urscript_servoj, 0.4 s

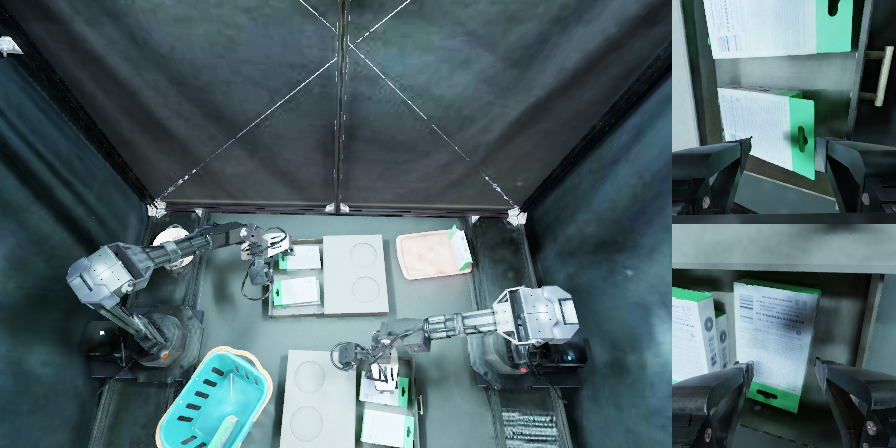R joints 0 11 27 24 55 -12, -82 -129 46, -32 -4 -95, 95 -2 -32, 49. L joints 46 5 33 -27 36 151, 247 154 72, 3 -41 -91, -8 91 -41, 49. Camera -176 11 1138, 45 -1 -90, 2 -100 1
servoj([0.0019, 0.1907, 0.4741, 0.4113, 0.9626, -0.2170]) # right
rq_move(55) # right
servoj([0.8110, 0.0857, 0.5802, -0.4745, 0.6257, 2.6301]) # left
rq_move(55) # left

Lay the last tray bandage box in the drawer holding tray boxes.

servoj([0.0600, 0.0719, 0.3630, 0.2032, 1.1231, -0.0046]) # right
rq_move(51) # right
servoj([0.7857, 0.0120, 0.4050, -0.1758, 0.9643, 2.3375]) # left
rq_move(53) # left
